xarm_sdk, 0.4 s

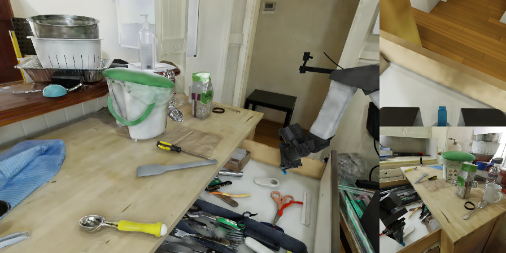R 267 -306 -145, 13 -71 -69, -98 -20 3, 10. Camera 473 536 412, 22 -87 -44, -96 -27 4
arm.set_servo_cartesian([266.9, -306.4, -144.9, 177.9, -46.2, -76.8])
arm.set_gripper_position(110)

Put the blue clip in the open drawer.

arm.set_servo_cartesian([262.1, -311.3, -148.7, 180.2, -48.3, -80.0])
arm.set_gripper_position(0)
